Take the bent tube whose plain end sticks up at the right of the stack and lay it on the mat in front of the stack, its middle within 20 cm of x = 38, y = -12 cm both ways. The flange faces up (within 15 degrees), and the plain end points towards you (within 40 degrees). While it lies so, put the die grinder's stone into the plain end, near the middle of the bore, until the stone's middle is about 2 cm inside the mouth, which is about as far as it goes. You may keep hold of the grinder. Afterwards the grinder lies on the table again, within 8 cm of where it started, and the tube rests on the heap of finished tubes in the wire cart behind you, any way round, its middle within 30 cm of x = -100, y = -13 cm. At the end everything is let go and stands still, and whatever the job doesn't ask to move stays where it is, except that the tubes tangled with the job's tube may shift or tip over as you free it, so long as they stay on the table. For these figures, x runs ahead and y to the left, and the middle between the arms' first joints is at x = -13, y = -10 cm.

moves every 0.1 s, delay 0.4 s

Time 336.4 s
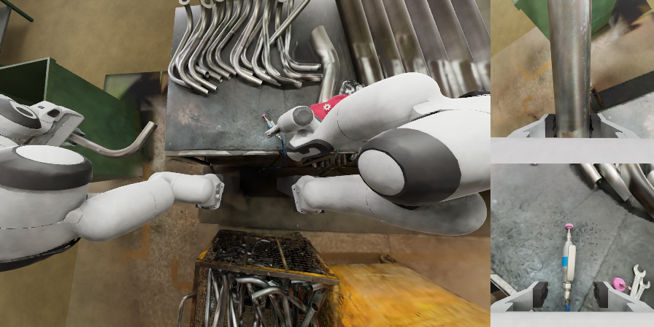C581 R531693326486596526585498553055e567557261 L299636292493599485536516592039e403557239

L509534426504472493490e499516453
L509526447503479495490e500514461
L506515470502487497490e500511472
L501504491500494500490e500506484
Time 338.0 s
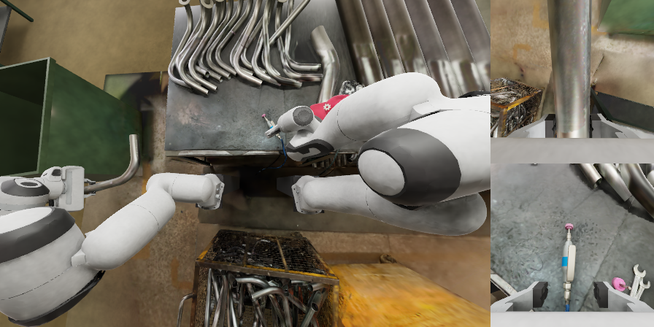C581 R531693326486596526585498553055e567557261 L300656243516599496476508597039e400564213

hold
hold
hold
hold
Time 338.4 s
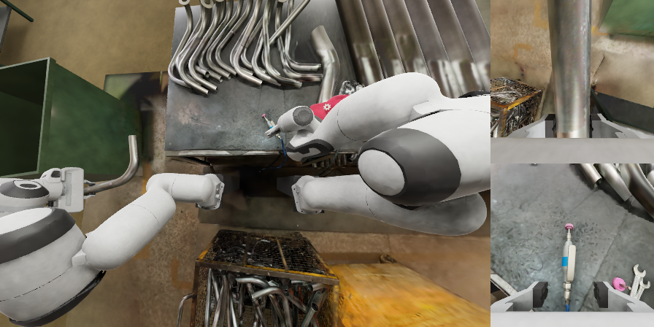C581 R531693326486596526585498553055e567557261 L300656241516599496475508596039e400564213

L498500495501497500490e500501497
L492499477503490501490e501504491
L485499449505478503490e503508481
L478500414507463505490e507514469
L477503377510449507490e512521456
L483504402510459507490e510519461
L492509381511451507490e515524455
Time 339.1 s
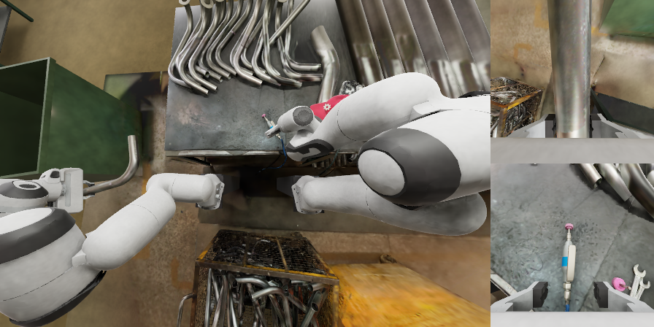C581 R531693326486596526585498553055e567557261 L299656239515599497472508596039e401564212

L506517358511441507490e520529451
L505514393508453505490e514522465
L524522361508443505490e521527461
L552533336508433504490e529533459
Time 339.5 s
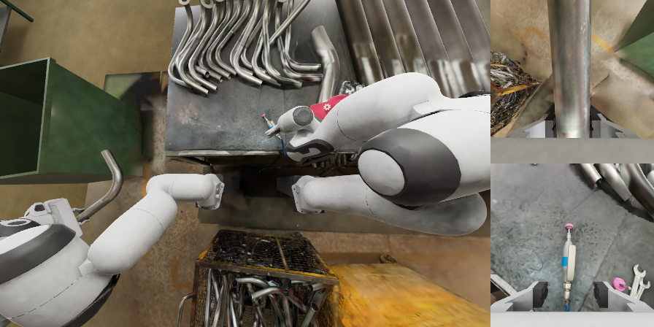C581 R531693326486596526585498553055e567557261 L294656207509599507435501576039e403568203

L542524374506445503490e522525471
L575535351506437503490e532531468
L551522404504456503490e522521480
L585534383504443501490e529526479
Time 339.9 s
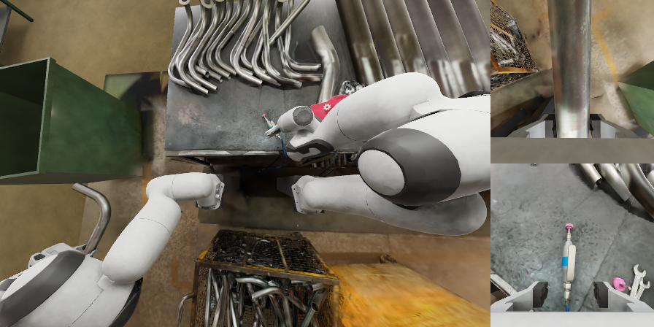C581 R531693326486596526585498553055e567557261 L300664166499599517405494532039e410576190

L559520421502459500490e518516488
L604535396502445498490e528523485
L576520427500460499490e520514492
L622535410500446497490e531522490
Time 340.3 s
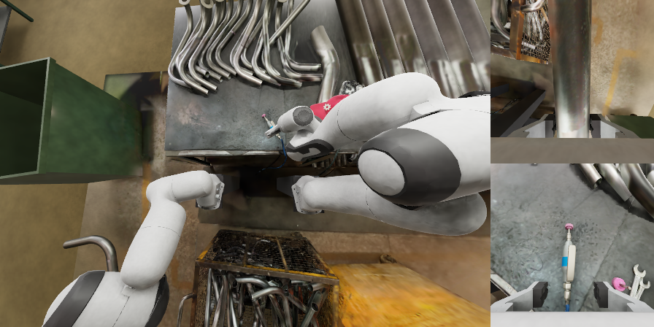C581 R531693326486596526585498553055e567557261 L322677123489598519404494474039e419586180

L588520438500461499490e522514495
L631533429499449496490e531521494
L592518451498463498490e521513497
L632529448498452494490e529519498
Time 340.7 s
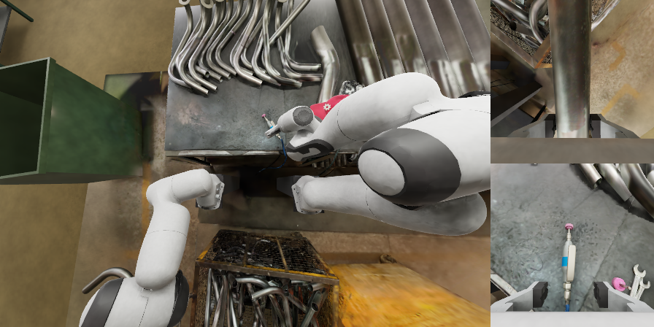C581 R531693326486596526585498553055e567557261 L352691095485598516426500432039e428595174

L662535455498446492490e535524499
L626521465497457494490e525516501
L642523474496456492490e530518503
L639519485495458492490e529517505
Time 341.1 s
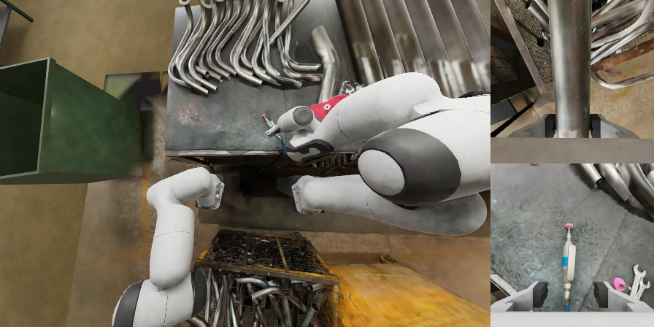C581 R531693326486596526585498553055e567557261 L388706077486598511463505407039e438603171

L634514492495459490490e525515505
L617507495495465491490e521511506
L582496495495475493490e513505505
L543485490494485496490e504497503
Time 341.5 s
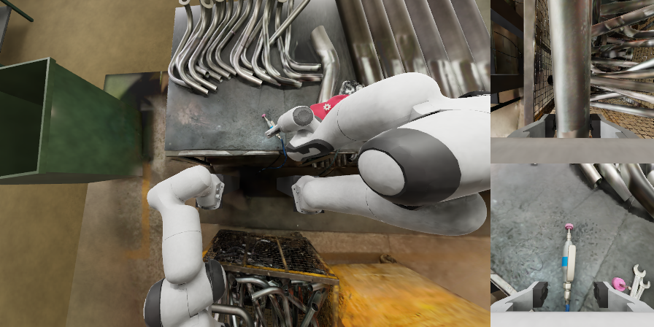C581 R531693326486596526585498553055e567557261 L433721070491599507508507401039e449612170

L513477485494492498490
L499473483495496498490
L497471484495498498490
L500472485495498498490
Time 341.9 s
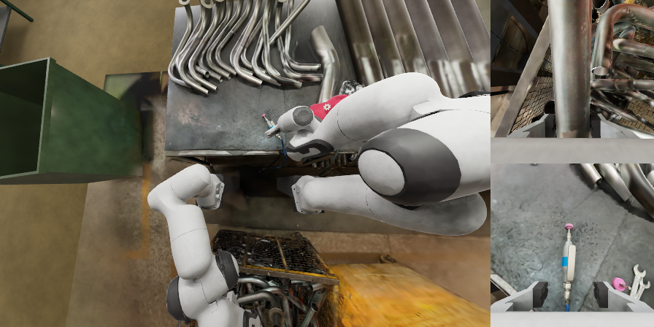C581 R531693326486596526585498553055e567557261 L469731073498600505540506409039e457620172

L505473488495497498490
L508475491496498498490
L508479496498498498490
L505487500
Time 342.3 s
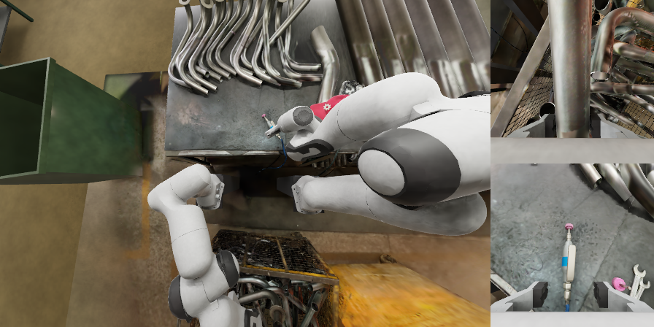C581 R531693326486596526585498553055e567557261 L468732071498600504543504410039e457621172

L501495503
L497503506
L495506506
L496506505
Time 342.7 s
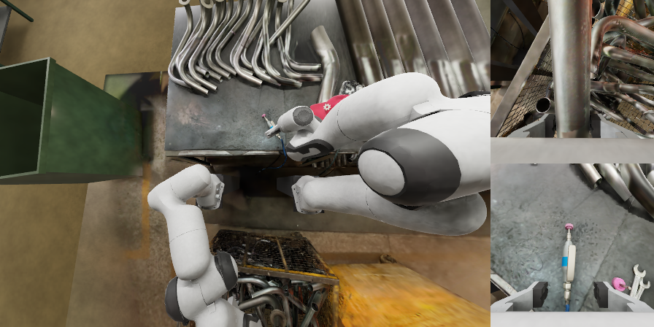C581 R531693326486596526585498553055e567557261 L470725067499600500545500411039e456618172

L499502502
hold
L502497497
L502497497
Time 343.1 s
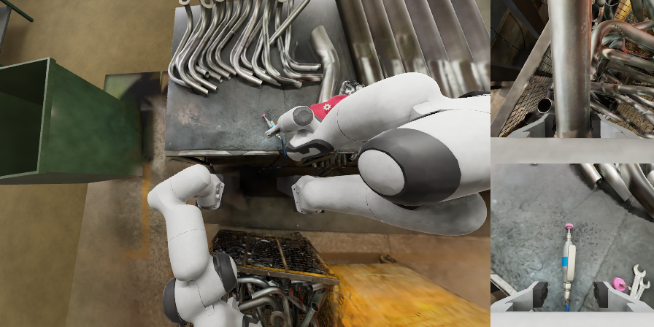C581 R531693326486596526585498553055e567557261 L470725068500600501545501411039e456617172

L502498497
L501499498
hold
hold
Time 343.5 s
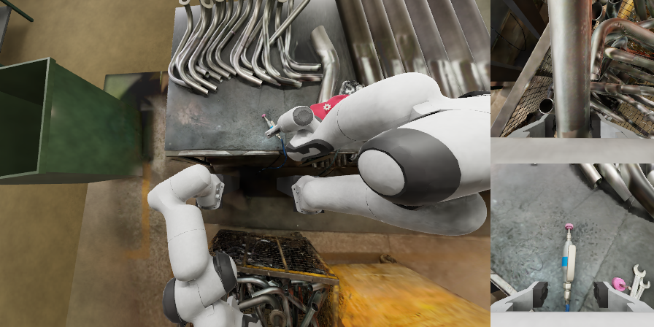C581 R531693326486596526585498553055e567557261 L470725069500600501545501411039e456617172

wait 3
L498516499
L495531499
L493540499
L493550498500499500490e506543495
L493554496e506550495
L495545494
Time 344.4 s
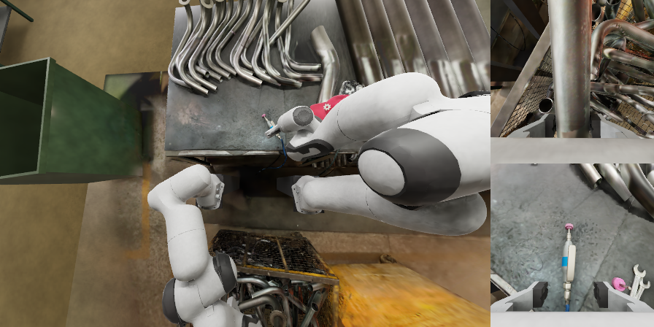C581 R531693326486596526585498553055e567557261 L470725069500600501545501411039e456617172

L498541492
L502535492
L503530493e507540502
L502524493e508536504
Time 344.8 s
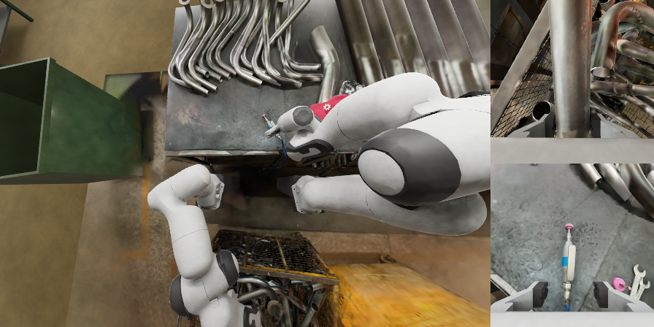C581 R531693326486596526585498553055e567557261 L467737070499600502546502411039e457625171

L500522494
L501519496
L503518497
L502514498
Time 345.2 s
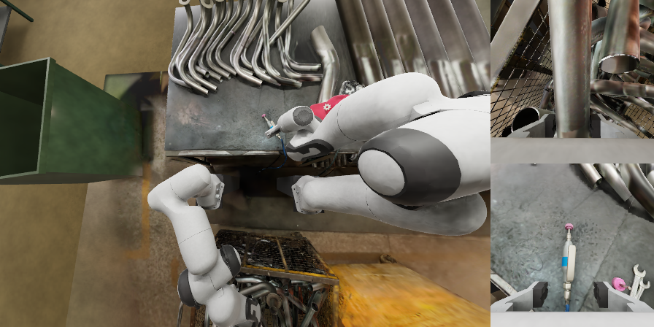C581 R531693326486596526585498553055e567556261 L467747070499600501546501411039e457634170

L500513498
L499513498e501521503
L498514498e501523503
L498514498
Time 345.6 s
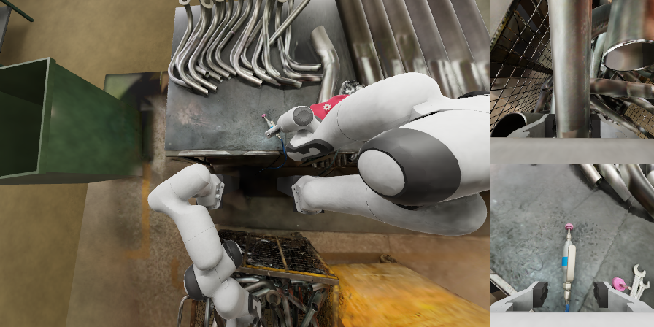C581 R531693326486596526585498553055e567556261 L467752069498600500547501412039e459640171

L499512498
L500510499
L500507499
L500505499
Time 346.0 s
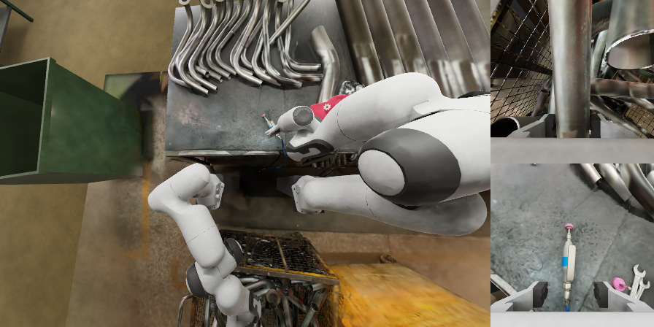C581 R531693326486596526585498553055e567556261 L467754069499600500546501411039e459643171

L499504499
L499504499
L498505500
L499505500
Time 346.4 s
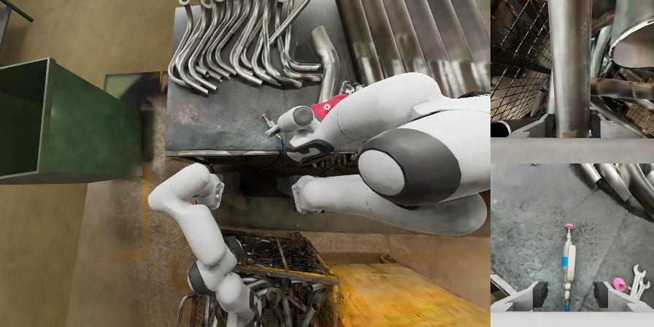C581 R531693326486596526585498553055e567556261 L467755069499600500547501412039e459645172

L500504500
hold
hold
hold
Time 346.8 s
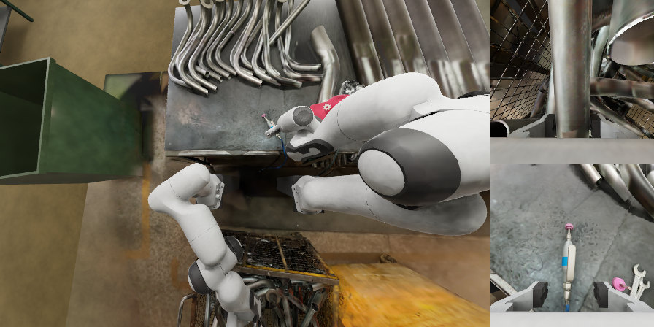C581 R531693326486596526585498553055e567556261 L467756068500600501546501411039e459647172

hold
L500500501500500500508
hold
hold
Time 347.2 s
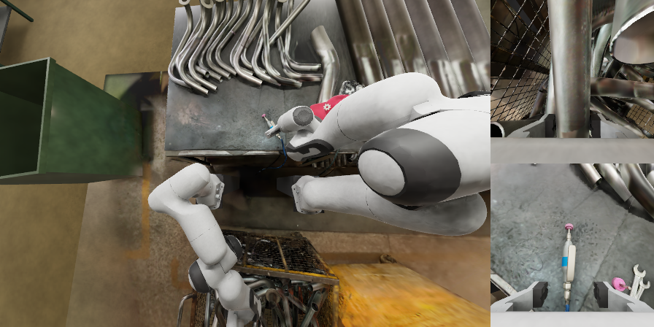C581 R531693326486596526585498553055e567556261 L467756068500600501546501411039e458648172

hold
hold
L499500501500500500514
L499500501500500500508
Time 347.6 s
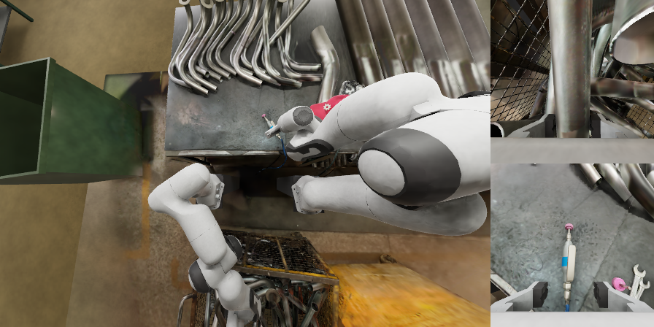C581 R531693326486596526585498553055e567556261 L467756068500600501547501411039e458648172

L499501502
L497507506501500500495
L497510509
L497513510
L497513510
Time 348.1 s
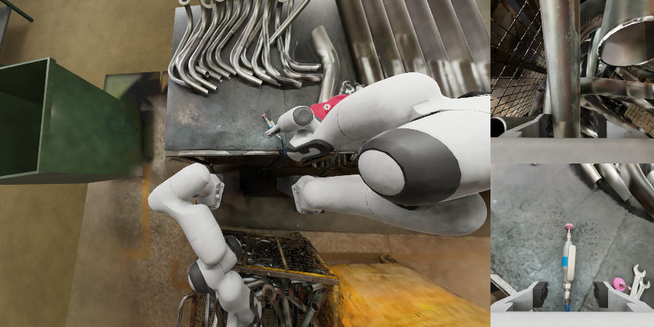C581 R531693326486596526585498553055e567556261 L468754067500600499547500412048e458647172

L496505510501500500505
L495497510501500500505
L495483511
L495471512
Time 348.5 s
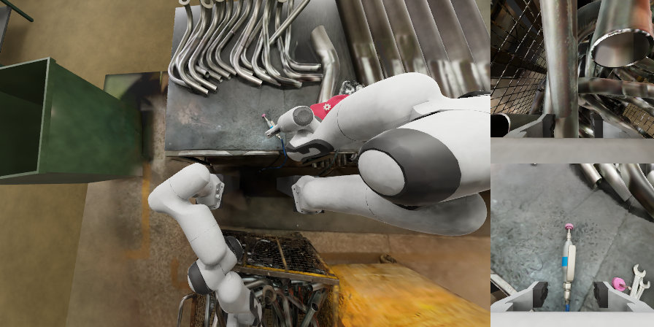C581 R531693326486596526585498553055e567556261 L468753066500600499547499412044e459646172

L495456513
L495446515503501501500
L494441518504501501500
L494439520505500501500
